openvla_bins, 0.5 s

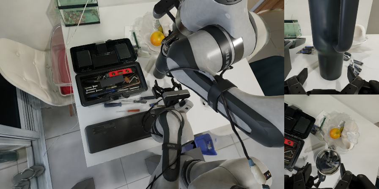R 120 -214 625, -6 -10 99, 78 -62 -2, 68. L 114 -80 902, -21 -83 52, 97 -12 20, 89. Camera 872, 15 -30 -94

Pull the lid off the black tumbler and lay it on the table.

127 126 152 127 128 127 108 123 105 141 128 128 128 255
